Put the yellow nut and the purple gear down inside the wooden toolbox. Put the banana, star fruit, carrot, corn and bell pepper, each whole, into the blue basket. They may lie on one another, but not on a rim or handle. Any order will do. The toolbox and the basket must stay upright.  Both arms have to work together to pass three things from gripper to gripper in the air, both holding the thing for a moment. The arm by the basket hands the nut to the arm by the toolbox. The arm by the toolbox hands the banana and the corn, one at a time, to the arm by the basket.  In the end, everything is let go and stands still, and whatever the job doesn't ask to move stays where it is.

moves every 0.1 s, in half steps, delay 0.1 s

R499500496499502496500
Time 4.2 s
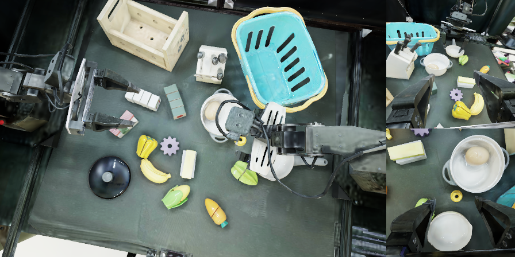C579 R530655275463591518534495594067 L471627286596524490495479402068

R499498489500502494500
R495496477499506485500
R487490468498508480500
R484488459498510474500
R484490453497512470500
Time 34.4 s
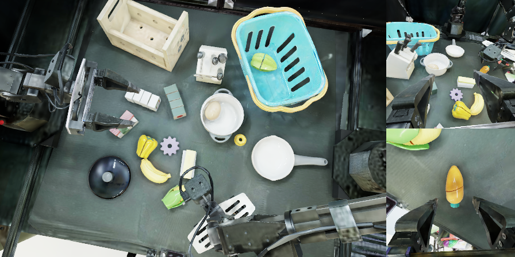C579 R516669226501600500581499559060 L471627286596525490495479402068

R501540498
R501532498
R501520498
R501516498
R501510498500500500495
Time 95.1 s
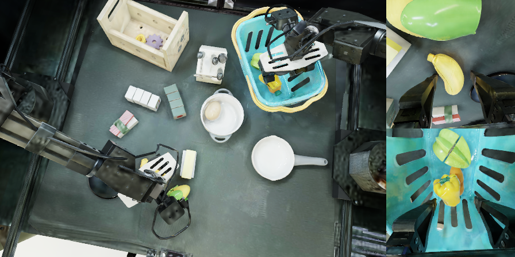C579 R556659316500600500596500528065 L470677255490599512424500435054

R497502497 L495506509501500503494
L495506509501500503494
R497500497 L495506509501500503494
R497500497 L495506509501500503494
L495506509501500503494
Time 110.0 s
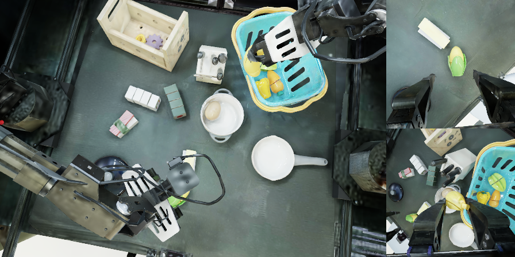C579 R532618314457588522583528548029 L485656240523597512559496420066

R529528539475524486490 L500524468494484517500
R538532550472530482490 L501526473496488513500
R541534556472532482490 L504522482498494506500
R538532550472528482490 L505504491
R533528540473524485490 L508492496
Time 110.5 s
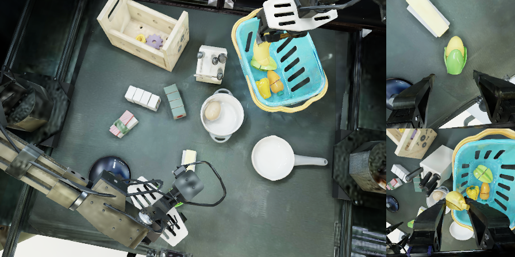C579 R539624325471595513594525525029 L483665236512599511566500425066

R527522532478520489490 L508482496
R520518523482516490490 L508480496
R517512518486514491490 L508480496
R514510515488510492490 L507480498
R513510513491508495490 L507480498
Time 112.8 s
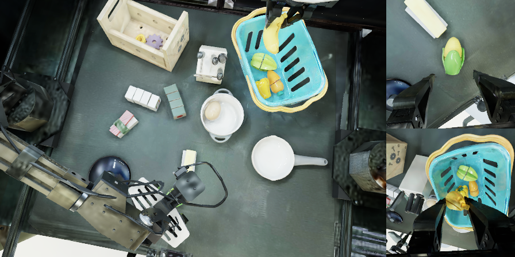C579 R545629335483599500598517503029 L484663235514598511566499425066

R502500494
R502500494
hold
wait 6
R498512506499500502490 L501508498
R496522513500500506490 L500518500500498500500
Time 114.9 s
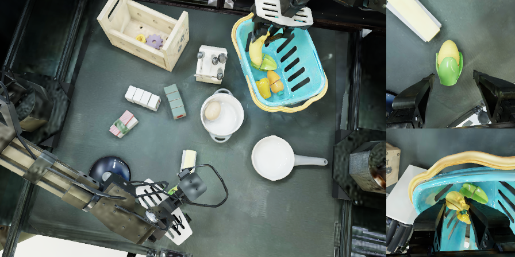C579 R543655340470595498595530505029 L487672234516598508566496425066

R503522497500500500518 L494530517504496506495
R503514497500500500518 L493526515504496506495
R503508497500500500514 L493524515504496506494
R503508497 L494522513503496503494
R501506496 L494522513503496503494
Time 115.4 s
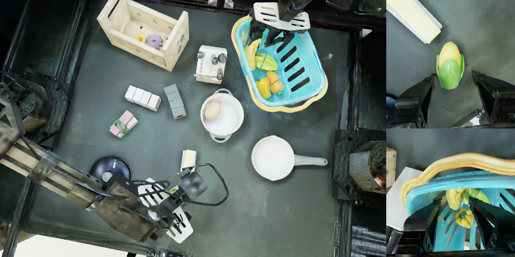C579 R543657340470595499595530505045 L487673234516598509566496425058

R503504499 L494520513503496505494
R501506496 L494520513503498505494
R503506497 L492520510503498505494
R503504499 L494520513503498505494
R503504499 L494520513503498505494
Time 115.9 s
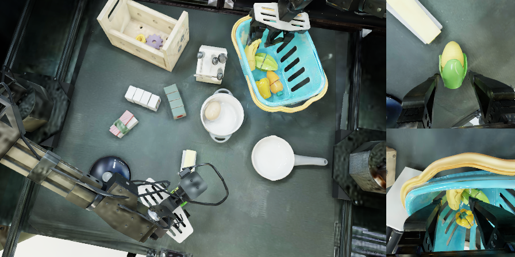C579 R543657340470595499595530505045 L487673234516598509566496425048

R503506497 L494520513503496505494
R501504496 L491520514503496505494
R503506497 L493520515503496505494
R501504496 L494520513503498503494
R503506497 L494520513503498505494
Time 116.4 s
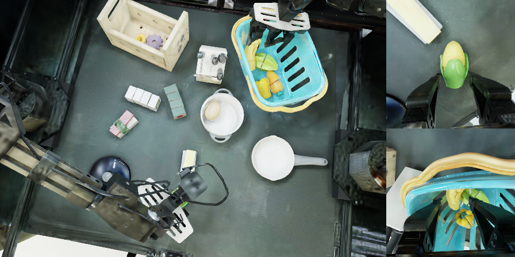C579 R543657340470595499595530505045 L487673234516598509566496425043

R503506499 L494520513503498505507
L493520515503496505500
R499488497 L492506512503496505500
R499472497 L490492511503496505500
R494436492499500502500 L491460514505506497500
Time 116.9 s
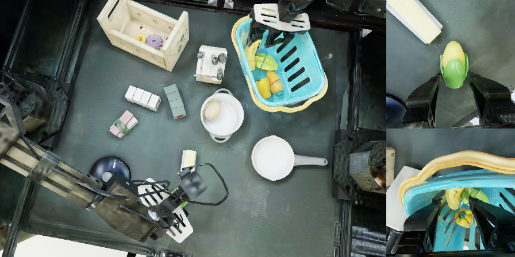C579 R544658339471596497595529505045 L486673235515598510567497425042

R490400491502502507500 L495430515506516487500
R477370474507504517523 L501410528507526479500
R471362455507506523523 L505408537510532476500
R461372428508508526513 L514410553511532474500
R454392403504506527500 L518416561511534472500
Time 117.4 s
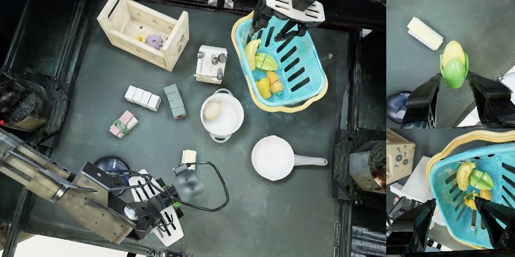C579 R541636332461592500592539500067 L488653240532594510550492414042

R448408388504506527500 L525422571509532472500
R448416384502506526500 L529428579509532472500
R450420384502506526500 L532430582509532473500
R452422385504506527500 L533432580511532474500
R452426383505506525500 L532432576511532474500
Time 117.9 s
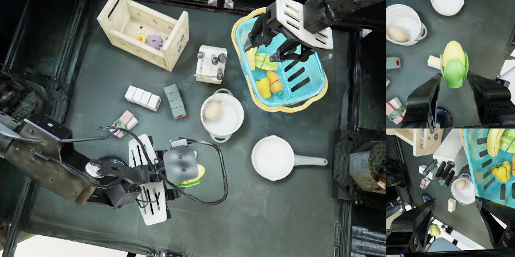C579 R531618309444583505583556494067 L494633254555584503521490403042

R452426383505506525500 L533432574509530473500
R453428386505504525500 L531434573509530473500
R453428386505504525500 L531436573507530473500
R457434395505504523500 L530442569506528477500
R459438402506502521500 L530446563505526478500
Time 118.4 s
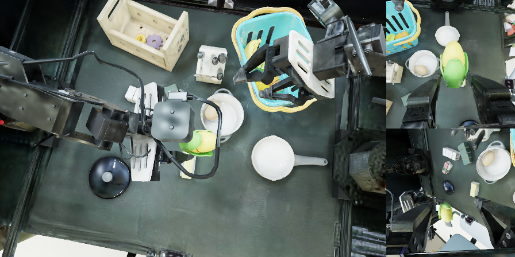C579 R522602284431571510570570488067 L501615269572569492492497400042

R469454427506500515500 L522466547501518485500
R477464448506500513500 L517480533499510491500
R485476476506500508500 L511496516497504497500
R489480490504498506500 L511504506
R491486495 L509508503
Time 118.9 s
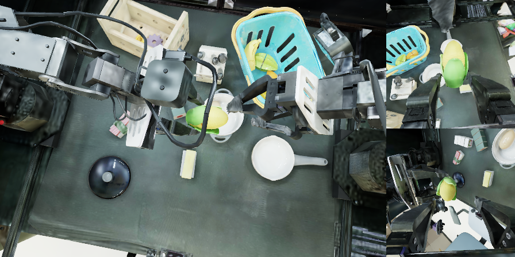C579 R518597274426566513565575487067 L503608276576564486482500402042

R491486497 L509508503
R491486497 L509508503
R491486497 L509508505
R493488496 L509508505
R493488496 L509508505
R491488497 L509510505
R493488496 L509508505
R491488497 L509510505
R491486497 L509510505
R493488496 L509510505
R491488497 L509510503
R493488496 L509510505
R493488496 L509510503
R491488497 L509510503
R491488495 L509508503
R491488497 L509510503
R493488496 L509510505
R493488496 L509510503
R493488496 L509510505
R493488496 L509510505
R491488495 L509510505
R491488497 L509510503
R481490494 L509510505
R473492493 L509510505
R450506492 L509510503
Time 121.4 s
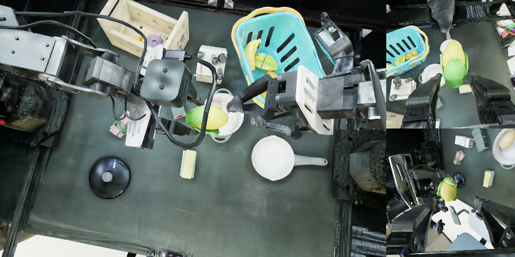C579 R517597275426566513565575487067 L503608276576563486482500402042

R437516492 L509510505
R446514493 L507510504
R453514495 L506510500
R458512499 L506510502
R461512498 L506508502
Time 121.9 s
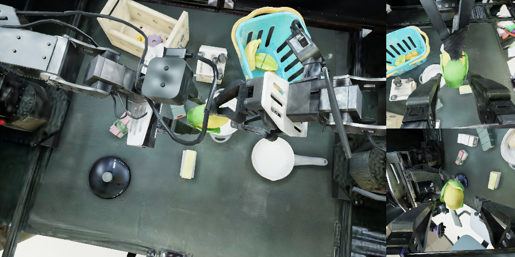C579 R509602275426566513565575487067 L504608276576563486482499402042

R465510497 L506508502
R470508496 L506508502
R472504495 L506508502
R475504494 L506510502
R475502494 L504506499
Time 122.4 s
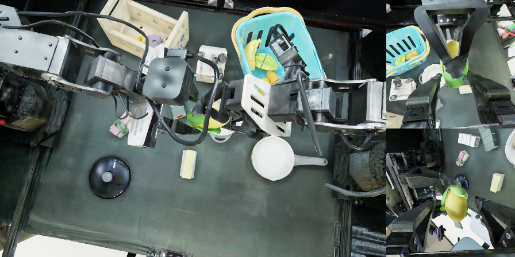C579 R505605275426566513565575487067 L504609276576564486482499402042

R478500495
R481498494
R481496494
R481494494
R484494492
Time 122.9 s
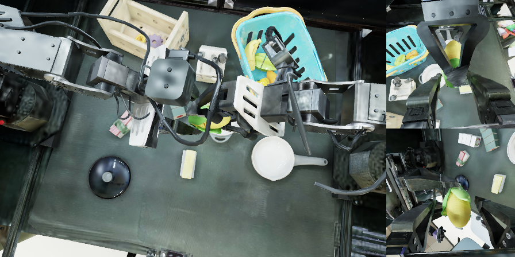C579 R503606276426566513565575487067 L504609276576564486482499402042

R485492493
R487492494
R488492492
R488492492
R488492492
R488492492
R488492492
R488492492
R489496494
R494496498
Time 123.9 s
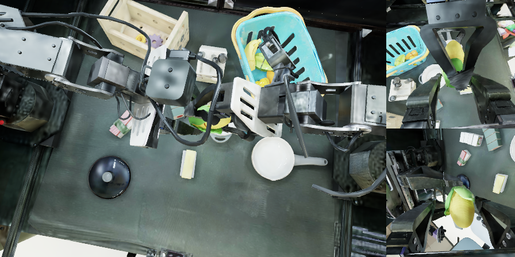C579 R502606275426566513565575488067 L504609276576564486482499402042

R496496499
R496498499
R496498499
R496498499
R496498499
R496496499
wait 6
R502506501
R503512503
R505514504
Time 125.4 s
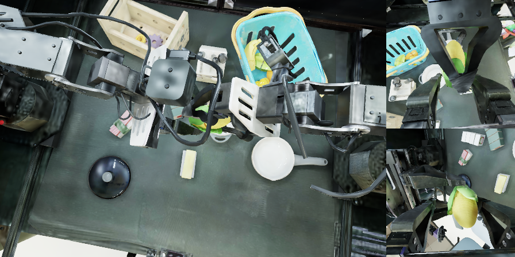C579 R501605275425565513564576489068 L504609276576564486482499402042

R506518506
R510524508
R510522508
R510520509499502496495
R510516509499502496495
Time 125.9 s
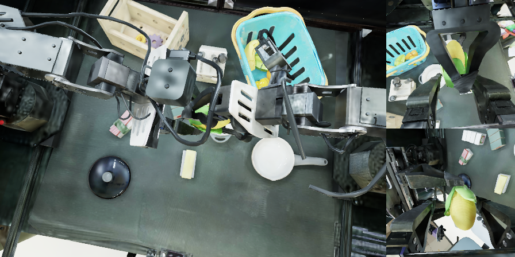C579 R501606274424564512563577490066 L504609276576564486482499402042

R510516508499502497494
R510516508499502497494
R510512509499502497494
R510512509499504497494
R510512509499504497494
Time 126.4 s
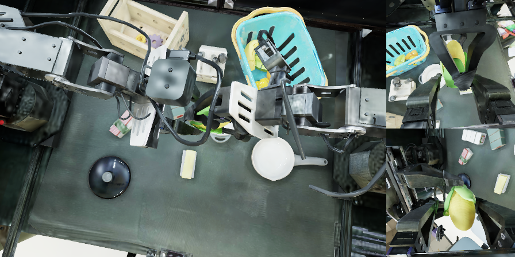C579 R501607274424564512563577490056 L504609276576564486482499402042

R510512509499504497494
R508508509499502497494
R508508509501502498494
R508508509501502498494
R507506511500504500494
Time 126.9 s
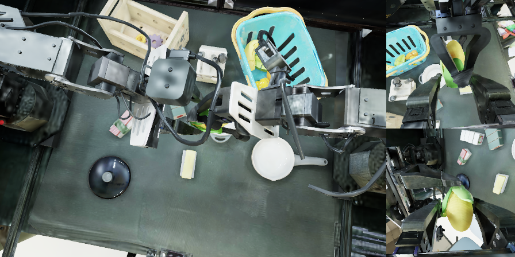C579 R502608274425565512564576490047 L504609276576564486482499402042

R505504510500504500494
R505504510498502499494
R506502508500502500494
R504502508500502500495
R504504508500502500495
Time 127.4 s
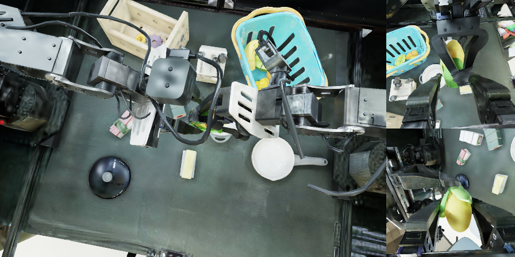C579 R502608275425565512565576490043 L504609276576564486482499402042

R503504509500502500507
R504502508
R504502508
R504504508
R504504508
R504502508
R504504508
R504502508
R504502508
R504504508
R504502508
R504502508
R504502508
R504504508
R504502508
R504502508
R504502508 L500500500500500500525
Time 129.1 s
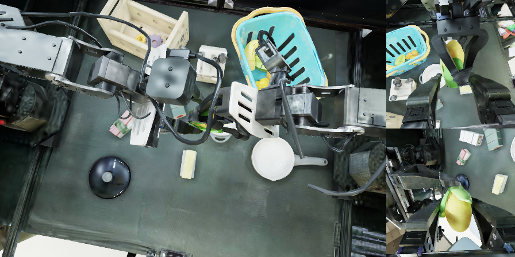C579 R502608275425565512564576490043 L504609276576564486482499402042

R504502508 L500500500500500500525
R506504506 L500500500500500500515
R505506504
R505506504
R505504504
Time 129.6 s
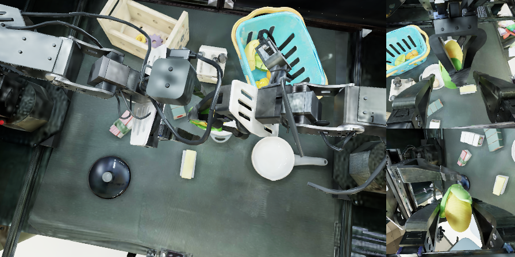C579 R502608275425565512564576490043 L504609276576564486482499402066

R506504502
R518500502 L491498503
R533500502 L482496504
R554500520499496489500 L461494508
R568506535500492481500 L446490510
R561508539500494481500 L449492508
R553516545498494480500 L451494507
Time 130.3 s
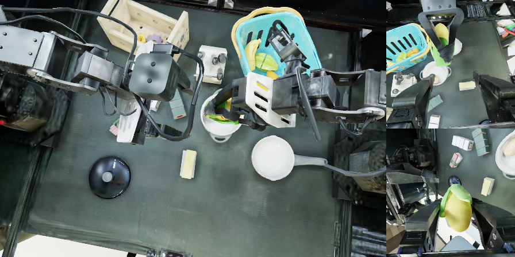C579 R511609281431571511571570494043 L498607278576563486483499402066

R549522548499490479500 L453498510
R552524559497490476500 L449500508
R534514545497494482500 L462502506
R527516545497492482500 L473506506
R528520549500488481500 L478506503
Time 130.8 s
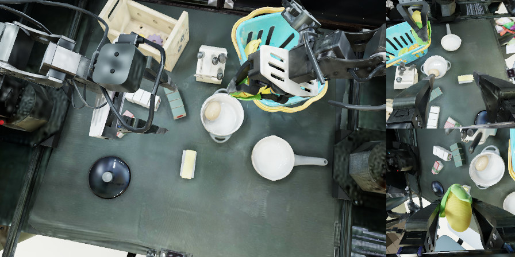C579 R521614290442581506582558501043 L490606279576563486483499402066

R536526564499490477500 L478508503
R525516551499494483500 L484506503
R524516548499492483500 L489506501
R529520554501490479500 L494508500
R537526567500490475500 L494510500
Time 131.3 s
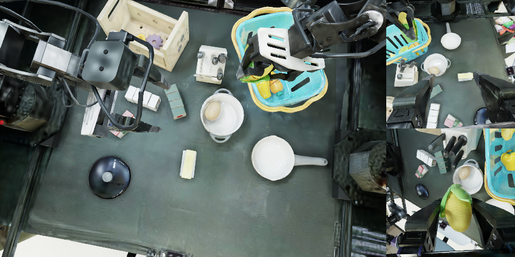C579 R528620302456590502589544509043 L488605279576563486483499402066

R528518549499494483500 L496510501
R526518549499492483500 L496508501
R531518554501490479500 L496508501
R537524567502488475500 L496508501
R527516551501494484500 L496508501
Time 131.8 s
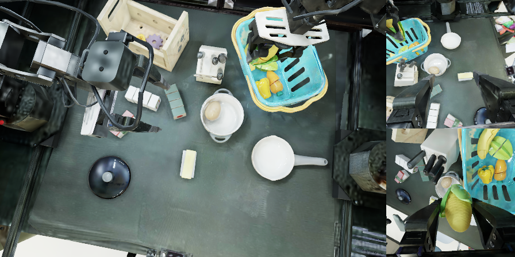C579 R536626315471596500594528517043 L488606279576563486483499402066

R528516549499494483500 L496508501
R531518554501490479500 L496508501
R538522565501488477500 L496508501
R529516552501494484500 L496508501
R525512544501496485500 L497504501
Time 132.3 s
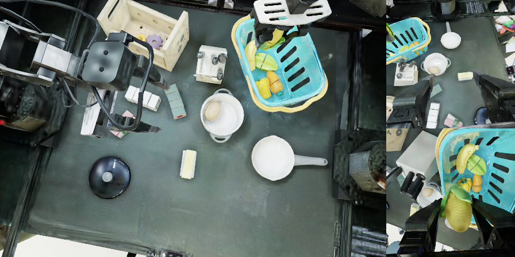C579 R543631326486599499596514524043 L487606279576563486483499402066

R521510539501494485500 L498504499
R522508537501494485500 L497504501
R518504533502496488500 L498504499
R516502528503498492500
R512500521502498494500
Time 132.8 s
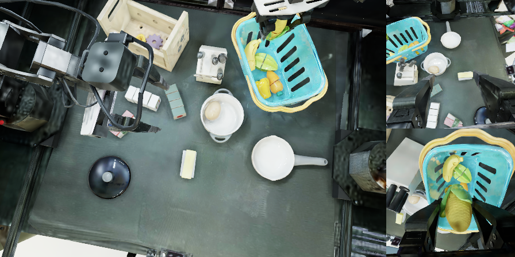C579 R547634333496600499596504529043 L487606279576563486483499402066

R509498518
R510496516499500496500
R510498516500500494500
R510498516
R508498515501498496500
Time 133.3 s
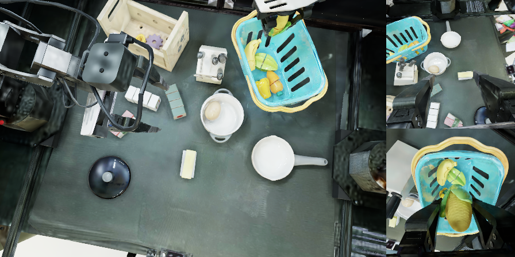C579 R548636336500600499595500531043 L487606279576564486483499402066

R504494512
R503490509
R501492503
R501490503
R501492503
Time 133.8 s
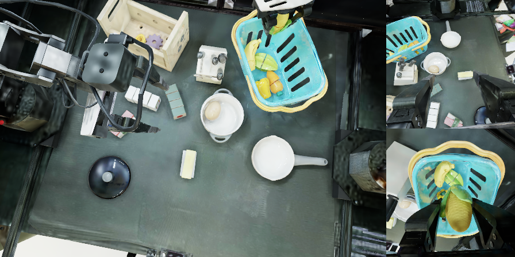C579 R549636338501600499595499532043 L487606279576564486482499402066

R501492503
R501490503
R501492503
R501492503
R499494502
R500496500
hold
R500496500
R498496499
R500496500
hold
R500496500
hold
R500496500
hold
R498496499
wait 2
R498496499
hold
R497508501
R497520501
R497548501
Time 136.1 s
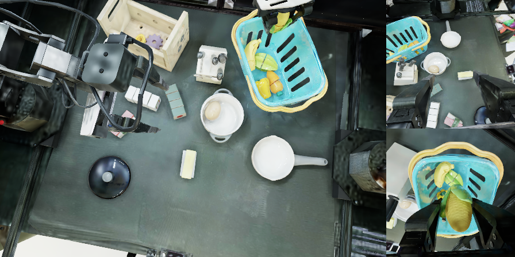C579 R549636339500600500595500532043 L487606279576564486482499402066

R501578496
R504568495
R505576491
R504586493
R505584491495498496500
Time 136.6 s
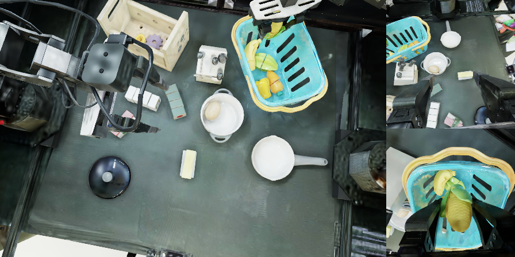C579 R548648339499600502595500531043 L487606279576564486482499402066

R505570491
R505562491
R506550489
R506540489
R506530487497498497518
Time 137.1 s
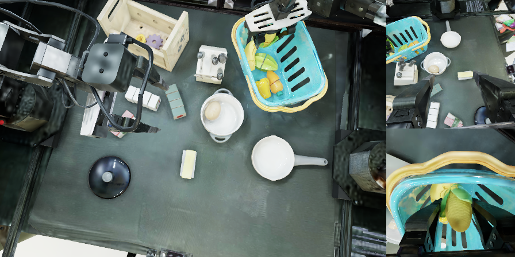C579 R548656340499600502595500531043 L487606279576564486482499402066

R506524487497498497518
R506520489497498497511
R506518489495498496500
R506518489495498496500
R506518489495498496500
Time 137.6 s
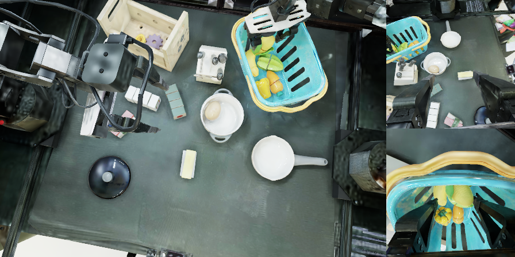C579 R548657340499600502595500531060 L487606279576564486482499402066

R504518489
R504504489
R504492489
R503458491
R499424496
